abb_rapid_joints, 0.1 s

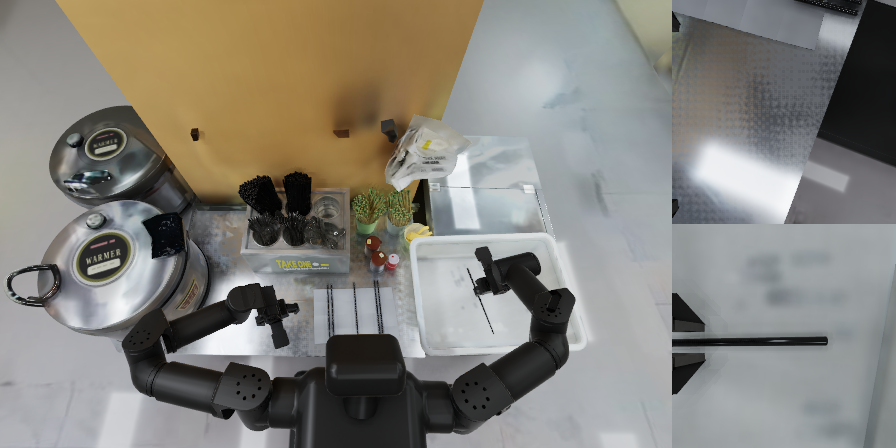R joints -79 -61 111 -69 -86 54 8, 390 -492 35, 0 0 -100, 23 -97 0, 16. L joints -73 79 -104 -130 -32 -12 -67, 261 261 127, 0 -1 -100, -35 93 -1, 107. Camera 13 38 1380, 44 2 -90, 2 -100 -2
T_ROB_R: MoveAbsJ [-78.5,-61.2,110.9,-69.1,-86.5,54.1,7.6], vmax, fine, tool0;
T_ROB_R: g_MoveTo 16.5;
T_ROB_L: MoveAbsJ [-73.1,79.4,-103.7,-129.7,-31.7,-11.8,-66.8], vmax, fine, tool0;
T_ROB_L: g_MoveTo 106.5;

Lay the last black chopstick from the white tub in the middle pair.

T_ROB_R: MoveAbsJ [-78.1,-60.8,111.0,-68.4,-86.4,53.7,7.9], vmax, fine, tool0;
T_ROB_R: g_MoveTo 17.2;
T_ROB_L: g_MoveTo 106.6;
